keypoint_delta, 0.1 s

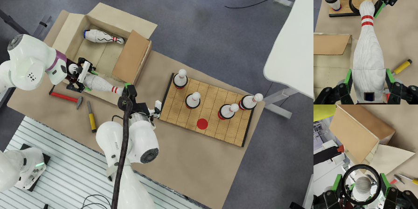R -142 1039 234, -31 55 77, -19 76 -62, 72. L -292 1049 278, 52 83 -18, -33 0 -94, 65. Camera 1262, -1 99 17, 100 1 0

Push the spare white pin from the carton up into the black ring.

R500500500493531475508469525 L523496495513500538486500461
